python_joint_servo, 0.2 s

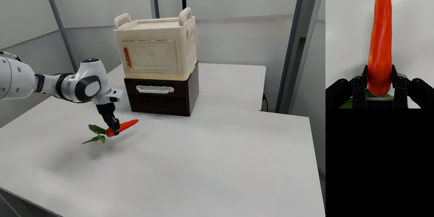R joints 32 21 -25 -105 9 125 23, 625 106 68, 0 -1 -100, -34 -94 1, 43. Camera 130 -555 667, 68 49 -55, 52 -85 -13
arm.servo_j([0.566, 0.365, -0.435, -1.834, 0.152, 2.175, 0.403])
arm.gripper.move(0.043)

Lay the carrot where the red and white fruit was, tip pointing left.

arm.servo_j([0.557, 0.303, -0.426, -1.917, 0.137, 2.209, 0.173])
arm.gripper.move(0.003)
